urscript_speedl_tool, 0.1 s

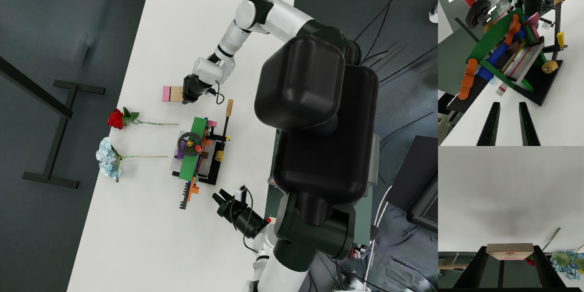R -146 1185 508, -50 87 1, -3 -1 -100, 70. L 5 1112 61, -70 26 67, 65 63 43, 29. Camera 1250, 0 97 22, 100 0 0

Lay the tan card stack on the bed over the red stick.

speedl(in_tool([0.006, 0.000, 0.006, 0.00, 0.00, 0.00]), a=5) # right
rq_move(170) # right
speedl(in_tool([0.000, 0.000, 0.000, 0.00, 0.00, 0.00]), a=5) # left
rq_move(172) # left
